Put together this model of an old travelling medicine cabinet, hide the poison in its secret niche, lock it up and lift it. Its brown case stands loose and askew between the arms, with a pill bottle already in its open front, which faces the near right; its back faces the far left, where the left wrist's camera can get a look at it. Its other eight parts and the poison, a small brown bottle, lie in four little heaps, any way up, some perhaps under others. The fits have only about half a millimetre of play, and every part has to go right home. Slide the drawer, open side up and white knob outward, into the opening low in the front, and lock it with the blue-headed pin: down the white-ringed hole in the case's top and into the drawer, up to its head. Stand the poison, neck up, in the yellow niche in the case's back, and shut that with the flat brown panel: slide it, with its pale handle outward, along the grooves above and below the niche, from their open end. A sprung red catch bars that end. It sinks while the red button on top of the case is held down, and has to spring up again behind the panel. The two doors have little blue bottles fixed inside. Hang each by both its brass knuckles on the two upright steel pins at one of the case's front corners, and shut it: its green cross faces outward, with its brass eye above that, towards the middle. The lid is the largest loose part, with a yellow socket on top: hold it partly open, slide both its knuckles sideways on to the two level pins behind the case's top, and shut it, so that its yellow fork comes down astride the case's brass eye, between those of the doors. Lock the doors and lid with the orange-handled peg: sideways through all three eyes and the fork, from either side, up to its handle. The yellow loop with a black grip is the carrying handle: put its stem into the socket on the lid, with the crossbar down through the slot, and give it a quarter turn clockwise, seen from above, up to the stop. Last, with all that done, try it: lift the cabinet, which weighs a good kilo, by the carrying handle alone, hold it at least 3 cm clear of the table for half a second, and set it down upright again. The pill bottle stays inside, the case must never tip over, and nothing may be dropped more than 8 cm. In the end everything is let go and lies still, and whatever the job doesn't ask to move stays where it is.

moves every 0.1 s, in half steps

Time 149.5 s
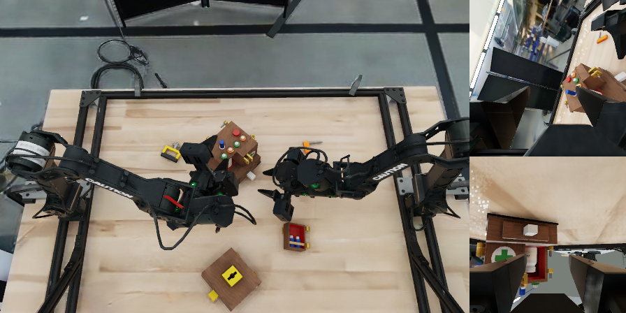C565 R519740342418552523473500404039 L492705352536520591530590468077

R543510457495490481479
R543506457495490479500
R550504451494488475500
R545504457493490479500
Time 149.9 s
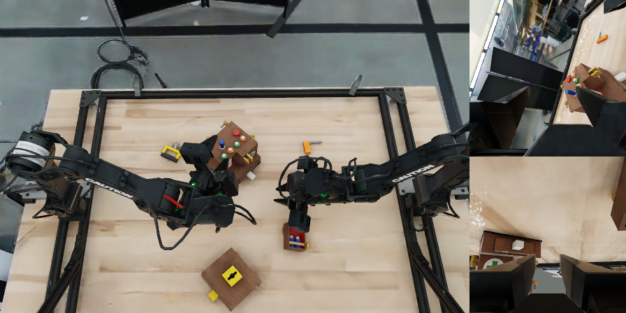C565 R529741333426565516480500402027 L492705352536520591530590468077

R543500457495490477500
R548498450494488473500
R536498461495490479500
R537494465496492476500
